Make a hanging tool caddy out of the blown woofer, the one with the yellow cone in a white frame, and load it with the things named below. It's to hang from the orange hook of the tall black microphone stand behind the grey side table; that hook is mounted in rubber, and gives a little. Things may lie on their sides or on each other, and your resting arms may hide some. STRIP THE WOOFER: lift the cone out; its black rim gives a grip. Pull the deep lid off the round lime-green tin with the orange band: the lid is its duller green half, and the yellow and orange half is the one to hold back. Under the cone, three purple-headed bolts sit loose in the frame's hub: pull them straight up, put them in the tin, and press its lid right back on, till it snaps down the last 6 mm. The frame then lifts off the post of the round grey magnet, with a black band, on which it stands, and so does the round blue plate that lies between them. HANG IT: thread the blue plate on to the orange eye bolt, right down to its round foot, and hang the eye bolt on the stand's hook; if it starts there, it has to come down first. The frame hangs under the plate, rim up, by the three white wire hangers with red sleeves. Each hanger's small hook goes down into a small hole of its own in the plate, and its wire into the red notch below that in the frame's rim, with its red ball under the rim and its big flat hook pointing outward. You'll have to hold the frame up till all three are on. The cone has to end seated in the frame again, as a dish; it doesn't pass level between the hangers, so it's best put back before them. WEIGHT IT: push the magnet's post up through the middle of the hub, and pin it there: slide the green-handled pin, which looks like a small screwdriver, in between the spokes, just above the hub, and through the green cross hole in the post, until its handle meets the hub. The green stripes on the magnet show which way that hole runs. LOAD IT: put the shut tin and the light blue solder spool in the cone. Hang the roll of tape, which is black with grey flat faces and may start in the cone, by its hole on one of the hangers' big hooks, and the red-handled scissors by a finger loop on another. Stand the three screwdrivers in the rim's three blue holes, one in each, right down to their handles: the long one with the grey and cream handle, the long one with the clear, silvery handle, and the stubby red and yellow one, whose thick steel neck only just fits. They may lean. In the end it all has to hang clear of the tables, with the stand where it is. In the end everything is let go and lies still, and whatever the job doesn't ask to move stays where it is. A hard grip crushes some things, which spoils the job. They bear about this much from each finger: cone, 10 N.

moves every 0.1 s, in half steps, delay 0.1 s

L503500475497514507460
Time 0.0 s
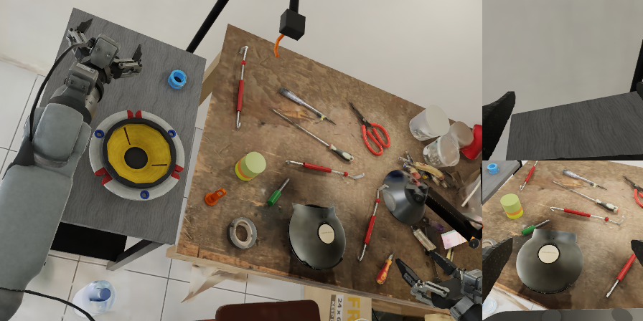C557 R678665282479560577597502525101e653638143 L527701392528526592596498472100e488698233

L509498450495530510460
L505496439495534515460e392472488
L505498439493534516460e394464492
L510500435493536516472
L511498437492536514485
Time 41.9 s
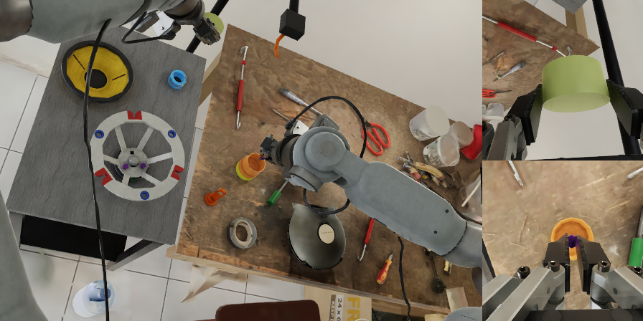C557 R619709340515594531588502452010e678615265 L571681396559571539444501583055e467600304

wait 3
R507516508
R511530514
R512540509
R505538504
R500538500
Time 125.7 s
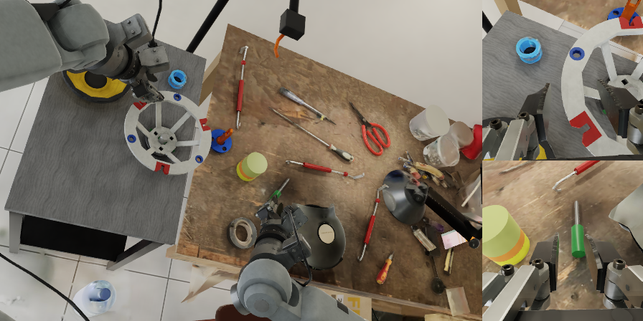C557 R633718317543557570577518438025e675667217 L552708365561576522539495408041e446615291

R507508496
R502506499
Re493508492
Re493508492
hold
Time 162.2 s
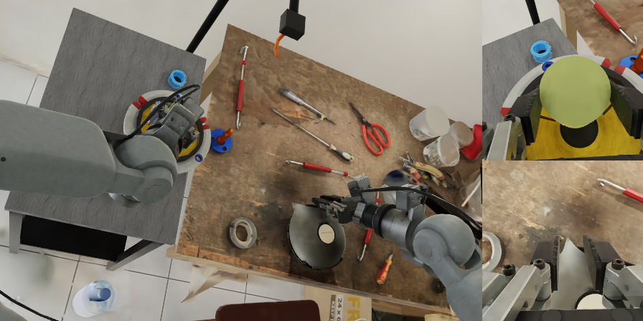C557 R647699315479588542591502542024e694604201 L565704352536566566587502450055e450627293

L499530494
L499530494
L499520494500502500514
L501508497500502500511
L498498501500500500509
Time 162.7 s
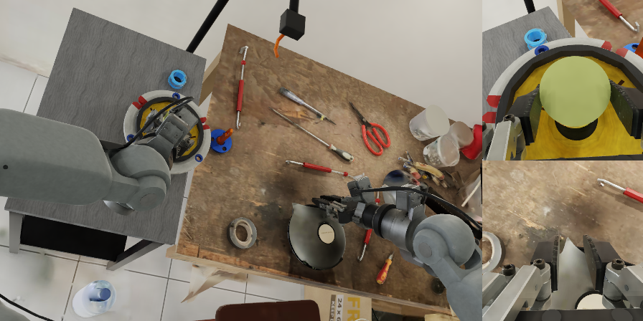C557 R647699315479588542591502542024e694604201 L565711350537566565586502449059e451630293

hold
hold
hold
hold
L498480501
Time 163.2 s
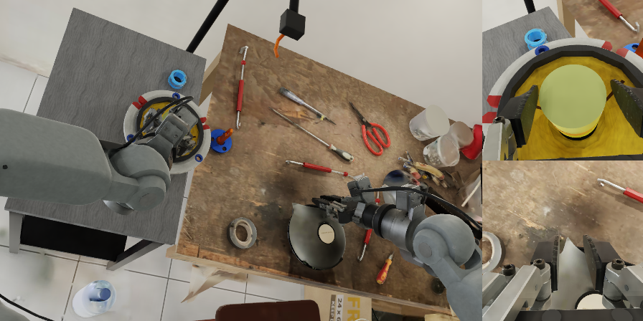C557 R647699315479588542591502542024e694604201 L564711350537566565586502450064e451629293

L501460502
L502446503
L504446502
L501466502
L501486502
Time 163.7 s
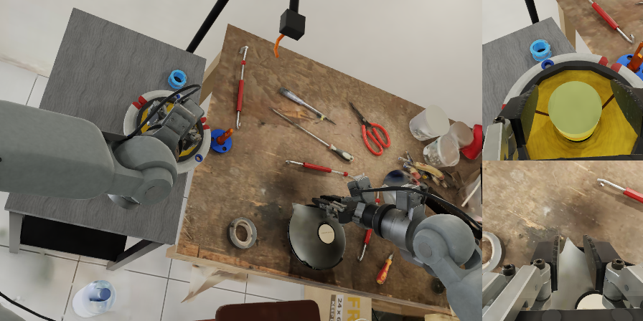C557 R647699315479588542591502542024e694604201 L564701350537566565586502450064e449626293

hold
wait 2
L508494528498504492494
L517488555496508482494
L511480580496506479495
L502488553497502488500
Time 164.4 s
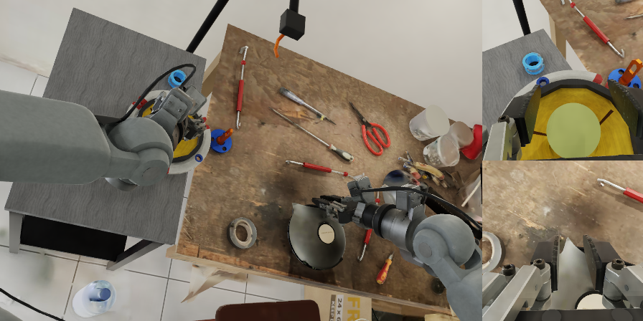C557 R647699315479588542591502542024e694604201 L568699356546564561583493445060e448624292

L500500554498506489500
L510510559496514486500
L501514582498512485500
L497512556499506491500
L498520550499510494500
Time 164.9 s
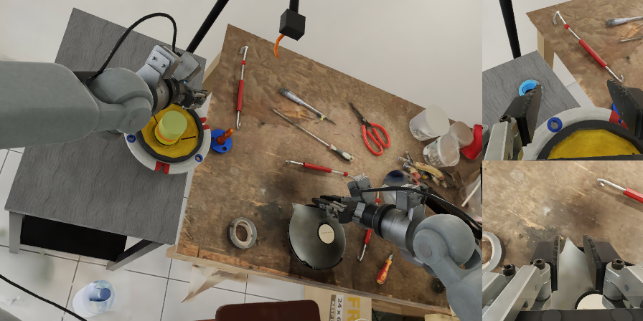C557 R647699315479588542591502542024e694604201 L570699370559559555576481438059e448625292

L508524556498520489500
L498528569498518489500
L488540568502522496500
L490548565505530501500
L487536543505518504500
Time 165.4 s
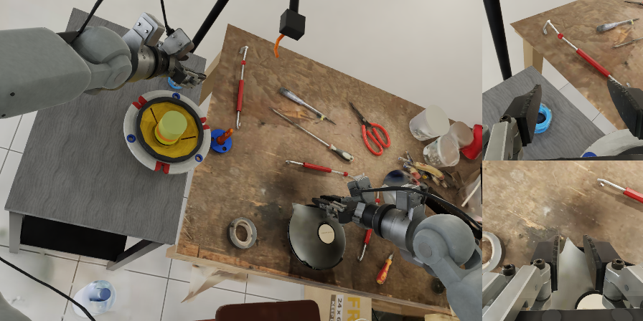C557 R647699315479588542591502542024e694604201 L572704383574554540560476423059e454627296

L482534536507516508500
L493536523510528508500
L490528522507518508500
L484528519506516510500
L491530508509526511500
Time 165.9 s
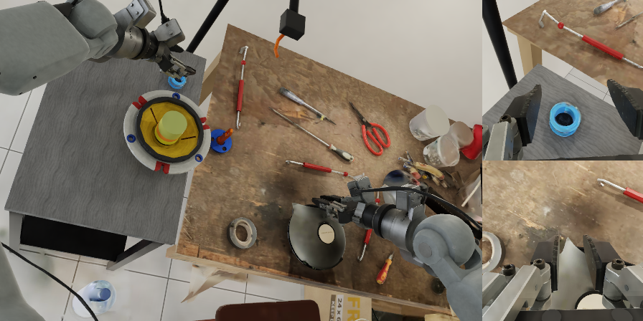C557 R647699315479588542591502542024e694604201 L570712389577556529545484412059e464629302

L495522510508518509500
L488520512506514510500
L492518502506520510500
L493516504506518510500
L492510507504510507500
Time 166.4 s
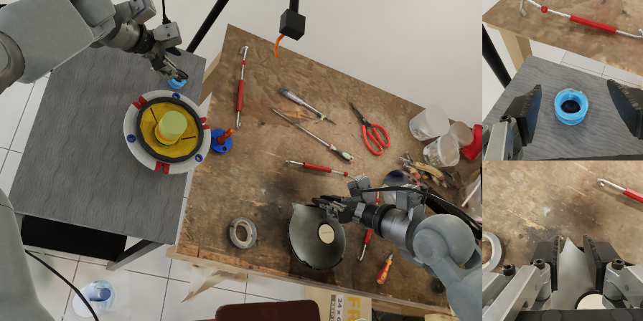C557 R647699315479588542591502542024e694604201 L568717389577561518529492404059e472630305

L495510503504512507500
L496514498505516509500
L495514499506518510500
L493512500506514510500
L496506505503506505500
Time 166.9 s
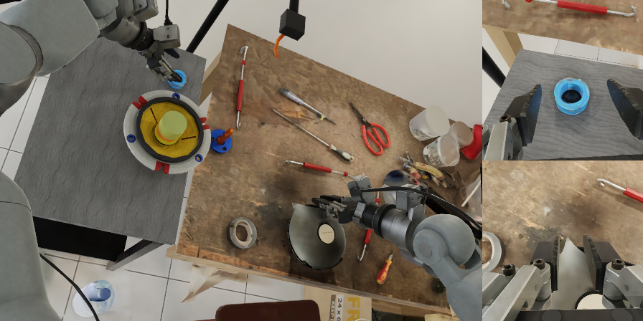C557 R647699315479588542591502542024e694604201 L567720389574566511516498401059e478630307

hold
hold
L501502497
L502502496
L501502497
L501502497
L501502497
L501502497
L501502497
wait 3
L506520499
L511536498500502500500
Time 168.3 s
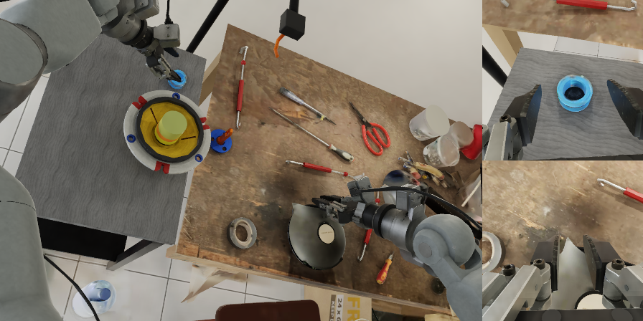C557 R647699315479588542591502542024e694604201 L566721389574567510514499401059e480630308

L512540497
L508532502
L505522504
L504518502
L504512502
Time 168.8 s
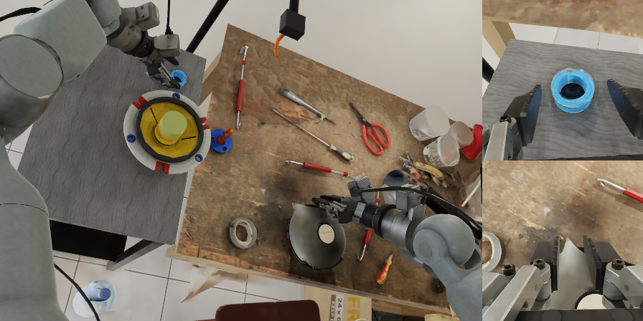C557 R647699315479588542591502542024e694604201 L569729389574567509513499401059e486636308

L504512502
L505512501
L505514501
L505514501
L502508503500500500460
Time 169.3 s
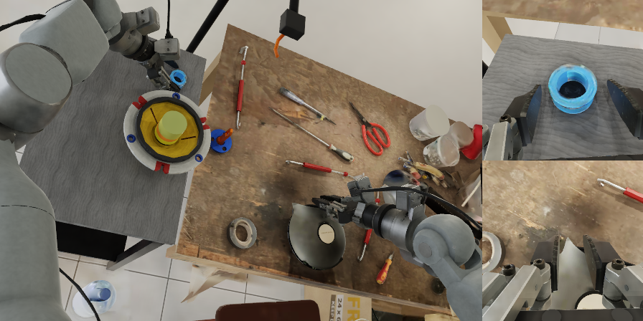C557 R647699315479588542591502542024e694604201 L570732389574567509513499401059e489638308

L501502502500500500460
L500498504502500499460
L499498503500500500460
L499498503500500500460
L501498502500500500460
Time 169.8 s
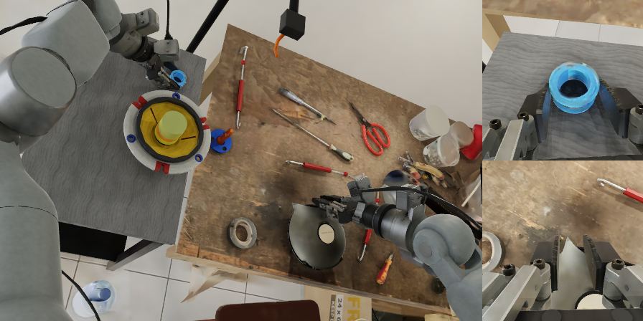C557 R647699315479588542591502542024e694604201 L570733389574567509513499401042e490639308

hold
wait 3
L501472502
L501444502
L500418512497492499490
L502412515495486499490
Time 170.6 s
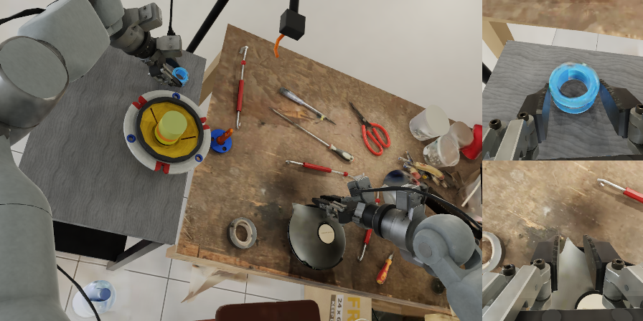C557 R647699315479588542591502542024e694604201 L570727389573567509514497401042e486634308

L503406498487482501490
L500404484479480504490
L496406458475484506490
L490416438472486508490e436444480
L490436429476488510490e443454479
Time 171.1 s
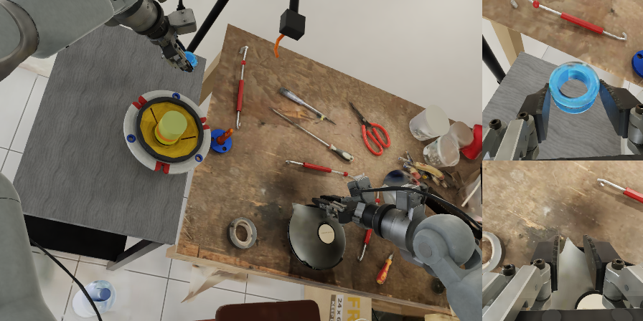C557 R647699315479588542591502542024e694604201 L567706385568573508532481407042e472618307

L493450431482490509490
L495462438484494508490
L490470438485492509490
L486472438486488511490e472444482
L488470435486490508490e475438482
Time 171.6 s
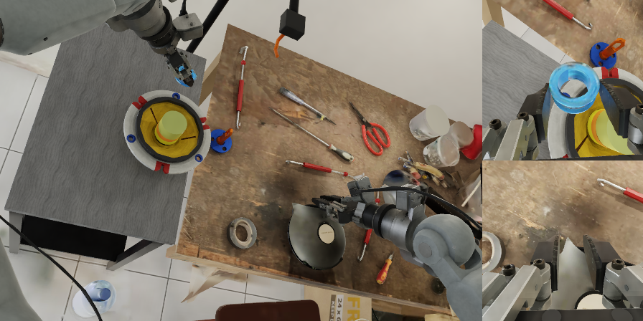C557 R647699315479588542591502542024e694604201 L564697368561579501544468416042e462609302

L480484433489492513490
L478496429490492515490
L481500427492494514490
L481508430493494516490
L481514430493492516490e505442485
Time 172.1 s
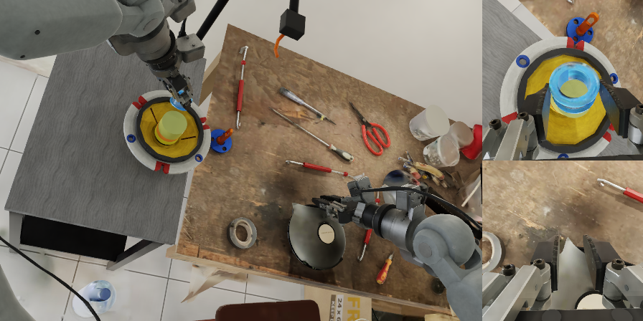C557 R647699315479588542591502542024e694604201 L561694352552585498555465424042e458594298

L484516435495494515490e510450489
L488510458496498509490
L494514471497498507490
L497520476497494507490e527466502
L502522473499496505490e535458504
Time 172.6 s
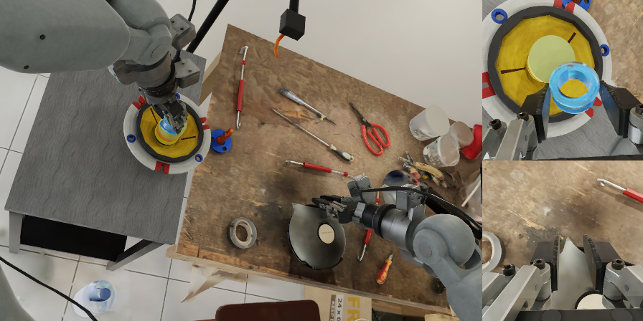C557 R647699315479588542591502542024e694604201 L558698340544590497562467429042e460585296

L493518481500498507490
L493514485499498505490
L497510488e532468502
L500508488499498503490e540458501
L494510490499498505490
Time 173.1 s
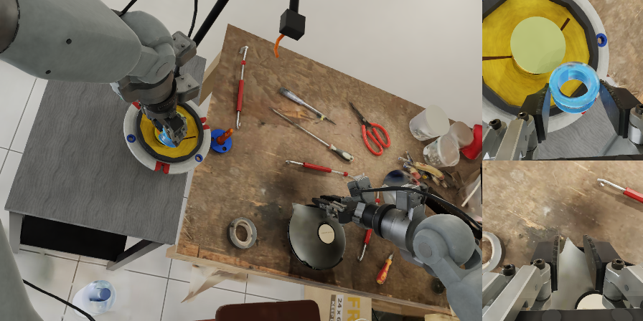C557 R647699315479588542591502542024e694604201 L559702335542591496565467431042e467578297

L495510491500498504490
L498508492e531476500
L501504495e528476499
L496500500
hold
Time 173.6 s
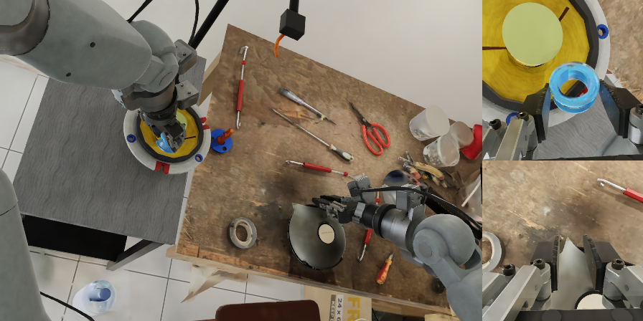C557 R647699315479588542591502542024e694604201 L558704333539592496566469432042e473573298

hold
hold
L500512504
L501528509500498500490
L501536506
L500534504e535502516
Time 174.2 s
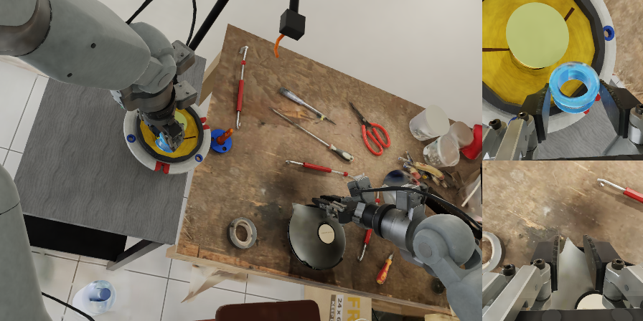C557 R647699315479588542591502542024e694604201 L558707334540592497567469433042e474575299

L500532504e539498514
L496532505
L498532508
L500532504
L499520503500500500514
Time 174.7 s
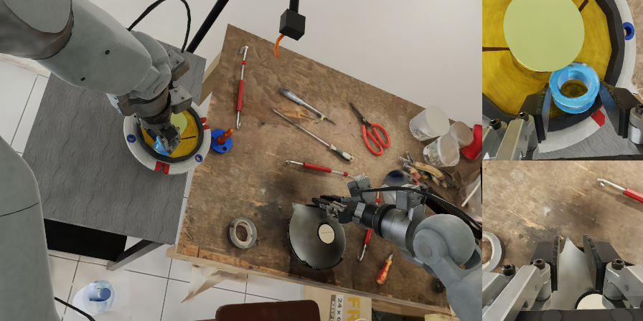C557 R647699315479588542591502542024e694604201 L559714335540592497567468433042e480577302

L498512501499500503511e514500503
L496510500499500503509e514498503
hold
hold
hold
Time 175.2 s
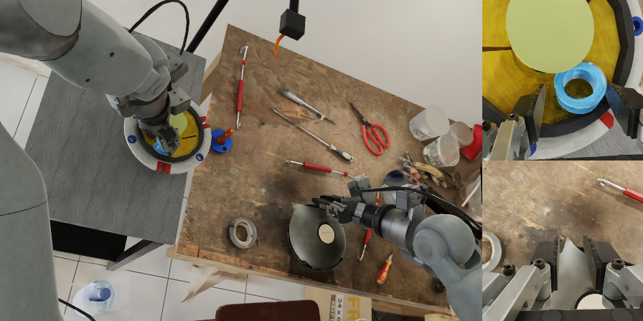C557 R647699315479588542591502542024e694604201 L559716336539592497567469433051e482577302

hold
L500480500
L500460500
L501448502
L504448502
L504468502e506472487
L503488501e509484495
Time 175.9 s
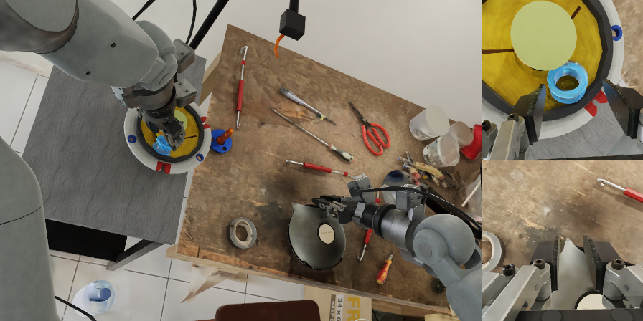C557 R647699315479588542591502542024e694604201 L559707336539592496567469433051e480572299

hold
hold
hold
hold
L520476502514506503473
L542452503526512505473
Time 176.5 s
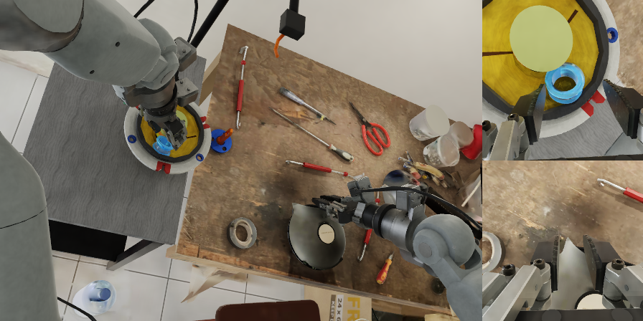C557 R647699315479588542591502542024e694604201 L559706336538592498567471432048e482569299

L560452503533516504481
L557470510533514504494
L556488511532510502500
L559494516533506501500e514518515
L559508516532498499500e508540528
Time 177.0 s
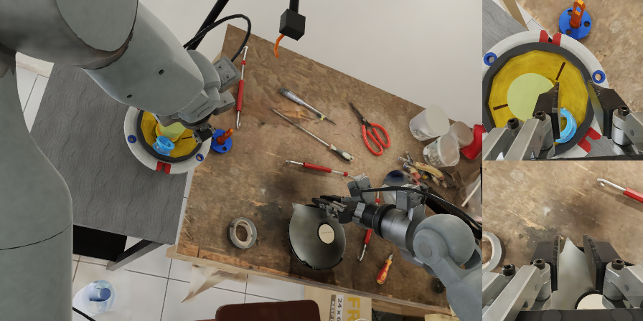C557 R647699315479588542591502542024e694604201 L572698341536590523561495421025e490563297

L564518513528490492500
L557528510521482492500
L552534508517476490500e528576542
L548532510515474491500e520592544
L545534508510472489500
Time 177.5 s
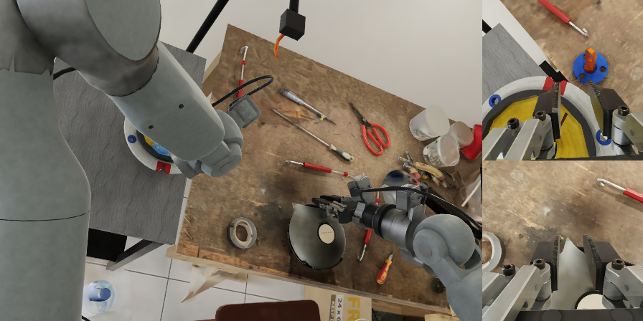C557 R647699315479588542591502542024e694604201 L585702347535580550573510432025e497576305

L546528510510470489500
L540526511508468490500e533592527
L535524507505468490500e517602525
L531524505503470486500
L523514500501482490500
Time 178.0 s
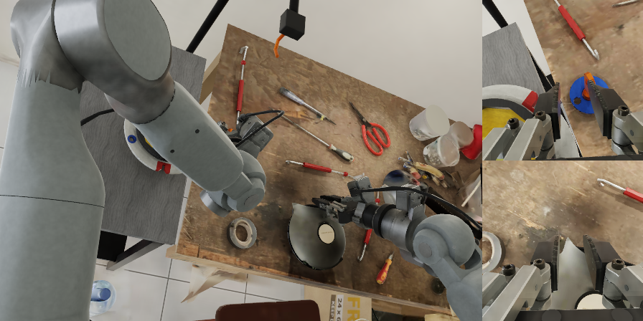C557 R647699315479588542591502542024e694604201 L594708351525572565590508457025e504597312

L516512500499482494500e504562507
L512512504499478494500e500574507
L517518497498480492500
L511510498500488496500
L508508498500488496500e502546499
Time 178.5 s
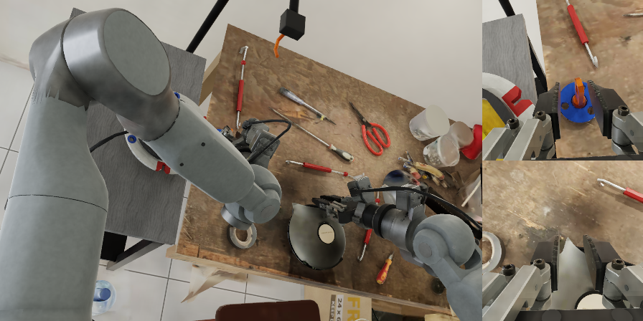C557 R647699315479588542591502542024e694604201 L598711352518570569596503472025e508611313

L504512500498482497500e503556498
L507520496495480496500
L511514498498484497500
L506508499499492498500
Le497514499
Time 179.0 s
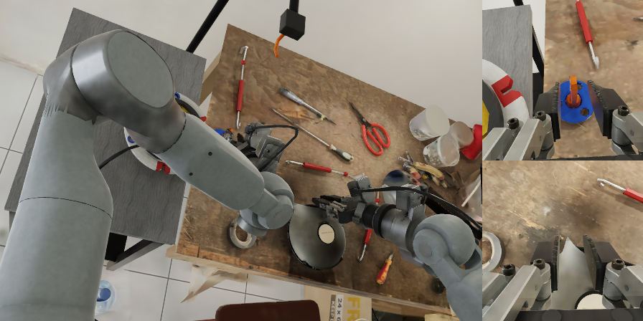C557 R647699315479588542591502542024e694604201 L599713351511571570599500485025e511619312

Le493512500
hold
hold
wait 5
L500518507500496500500
L500534512
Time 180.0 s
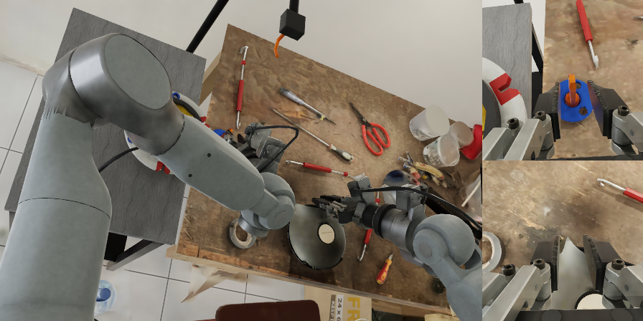C557 R647699315479588542591502542024e694604201 L599714352510571570599500486025e511621312

L502538511500496500500
L501532509e500542493
L501524506e496542493
L499524503499496498500
L500514504
